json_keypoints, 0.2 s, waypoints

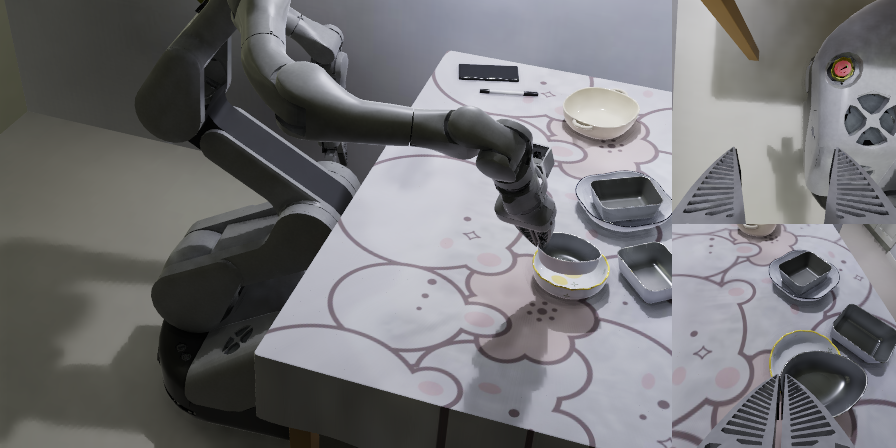R 595 -308 110, 21 46 -86, 96 -28 8, 4. L 22 343 -298, 5 0 -100, 0 -100 0, 119. Base. Camera 648 -1872 1330, -22 76 -61, 96 27 0
{"right": {"points": [570.3, -362.8, 213.8, 583.7, -304.1, 109.2, 607.0, -311.0, 111.2]}, "left": {"points": [15.7, 342.5, -178.6, 21.6, 273.3, -298.7, 22.0, 412.6, -298.2]}, "base": [0.0, 0.0, 0.000]}

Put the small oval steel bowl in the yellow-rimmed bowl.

{"right": {"points": [580.4, -336.2, 206.1, 595.9, -278.3, 101.7, 615.1, -284.0, 103.3]}, "left": {"points": [15.2, 342.7, -178.5, 21.2, 273.6, -298.7, 21.0, 412.9, -298.1]}, "base": [-0.1, 0.0, 0.000]}
